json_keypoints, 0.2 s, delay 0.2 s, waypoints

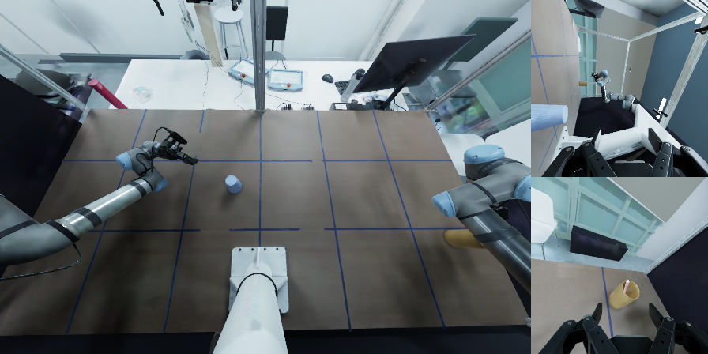R 255 -929 213, -54 -59 -60, -84 27 48, 87. L 508 293 244, -34 -87 35, 12 33 94, 87. Camera 191 -23 818, 35 -2 -94, -2 -100 1
{"right": {"points": [319.6, -858.2, 285.2, 300.3, -944.0, 187.5, 210.6, -914.8, 238.5]}, "left": {"points": [549.5, 397.3, 201.5, 515.0, 310.4, 294.0, 501.7, 275.1, 193.4]}}

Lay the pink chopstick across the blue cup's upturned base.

{"right": {"points": [304.7, -881.4, 277.7, 283.7, -972.5, 185.1, 193.9, -934.5, 230.6]}, "left": {"points": [548.6, 397.2, 201.7, 514.8, 310.0, 294.0, 501.8, 274.7, 193.6]}}
